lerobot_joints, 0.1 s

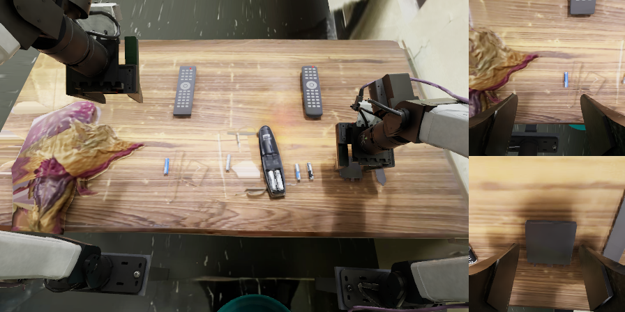R joints 7 92 51 -34 -1 6, 276 -266 17, 25 6 -97, 3 -100 -5, 69. L joints -11 88 89 -66 -6 -12, 321 257 205, 42 2 -91, 4 -100 0, 74. Camera 8 0 594, 44 5 -90, 6 -100 -2
{"right_j1.pos": 7.3, "right_j2.pos": 91.9, "right_j3.pos": 50.8, "right_j4.pos": -34.3, "right_j5.pos": -1.4, "right_j6.pos": 6.1, "right_grip.pos": 80, "left_j1.pos": -11.2, "left_j2.pos": 88.3, "left_j3.pos": 89.0, "left_j4.pos": -66.2, "left_j5.pos": -5.6, "left_j6.pos": -12.3, "left_grip.pos": 85}

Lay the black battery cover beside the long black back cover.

{"right_j1.pos": 7.0, "right_j2.pos": 89.5, "right_j3.pos": 54.0, "right_j4.pos": -40.5, "right_j5.pos": -1.6, "right_j6.pos": 6.0, "right_grip.pos": 79, "left_j1.pos": -11.2, "left_j2.pos": 88.4, "left_j3.pos": 89.1, "left_j4.pos": -66.2, "left_j5.pos": -5.6, "left_j6.pos": -12.3, "left_grip.pos": 85}
